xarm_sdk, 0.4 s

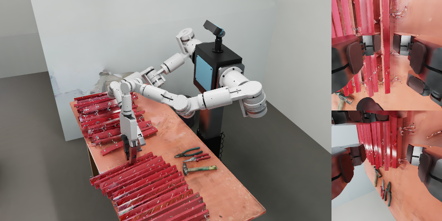R 545 137 91, -13 83 -54, 6 -54 -84, 101. L 624 184 49, 7 29 -95, 18 -95 -27, 38. Camera 871 1474 1298, -28 -78 -56, -94 34 0
right.set_servo_cartesian([545.4, 137.0, 91.2, -122.9, 1.3, 7.9])
right.set_gripper_position(850)
left.set_servo_cartesian([623.9, 184.1, 48.7, -164.0, -7.0, 8.5])
left.set_gripper_position(314)

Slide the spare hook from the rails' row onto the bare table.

right.set_servo_cartesian([545.3, 137.0, 91.4, -122.9, 1.3, 7.9])
right.set_gripper_position(847)
left.set_servo_cartesian([623.9, 185.1, 46.5, -164.0, -6.9, 8.5])
left.set_gripper_position(294)
